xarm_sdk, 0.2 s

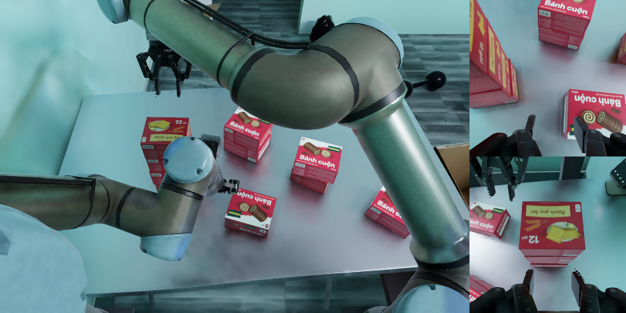R 561 173 286, -42 1 -91, 3 100 0, 48. L 341 55 170, 41 -9 -91, -20 -98 0, 48. Camera -111 8 884, 61 -1 -79, 0 -100 0
right.set_servo_cartesian([560.6, 172.6, 286.1, 179.9, -25.0, 178.6])
right.set_gripper_position(469)
left.set_servo_cartesian([341.4, 54.7, 169.9, 179.8, -25.0, -11.5])
left.set_gripper_position(465)

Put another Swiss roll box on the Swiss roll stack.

right.set_servo_cartesian([560.6, 172.6, 286.0, 180.0, -25.0, 178.6])
right.set_gripper_position(472)
left.set_servo_cartesian([311.9, 9.3, 114.5, 179.9, -25.0, -15.5])
